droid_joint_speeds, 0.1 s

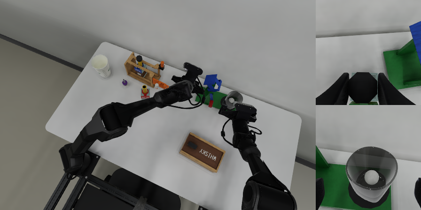R joints 7 115 -59 -8 -20 5, 508 -232 108, 84 16 -52, 18 -98 0, 99. L joints -39 133 -118 31 49 -48, 512 1 147, 64 -4 -77, -8 -100 -1, 28. Camera 109 -19 869, 31 14 -94, 42 -91 0

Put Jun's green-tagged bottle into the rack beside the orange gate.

[0.00, 0.00, 0.00, 0.00, 0.00, 0.00, 0.00, 0.24, -0.29, 0.47, -0.12, -0.24, 0.28, 1.00]
